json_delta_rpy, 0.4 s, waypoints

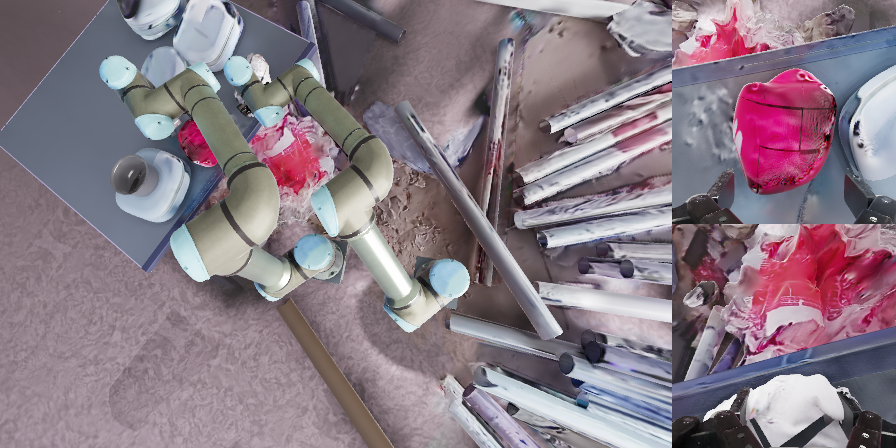R 496 533 641, 24 20 -95, -76 64 -6, 71. L 314 723 767, 10 14 -98, -82 58 0, 87. Camera -109 6 1667, 20 15 -97, 20 -97 -11

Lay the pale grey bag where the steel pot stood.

{"right": {"position": {"x": -13.4, "y": 5.4, "z": -4.0}, "rotation": {"roll": -6.3, "pitch": 5.7, "yaw": -1.0}, "grip": 0.98}, "left": {"position": {"x": -0.6, "y": 0.6, "z": 0.2}, "rotation": {"roll": -0.4, "pitch": -0.3, "yaw": -0.1}}}
